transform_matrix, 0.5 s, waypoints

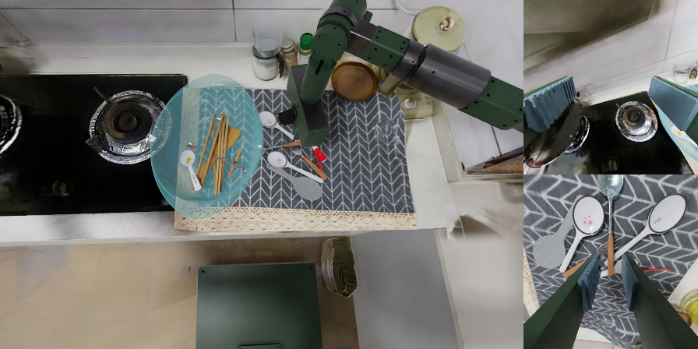R 515 -100 91, 0 0 -100, 99 15 0, 24. L 458 377 419, 93 2 -36, -10 -95 -31, 86. Camera 226 19 682, 29 -4 -96, -3 -100 3
right matrix: -0.155 0.988 -0.002 0.515 0.988 0.155 -0.002 -0.100 -0.002 -0.002 -1.000 0.091; gripper: 0.024
left matrix: 0.346 -0.099 0.933 0.458 -0.323 -0.946 0.019 0.377 0.881 -0.308 -0.360 0.419; gripper: 0.086

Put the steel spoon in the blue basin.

right matrix: -0.160 0.987 0.000 0.512 0.987 0.160 -0.007 -0.094 -0.007 -0.001 -1.000 0.022; gripper: 0.000
left matrix: 0.347 -0.099 0.932 0.458 -0.322 -0.947 0.020 0.377 0.881 -0.307 -0.361 0.419
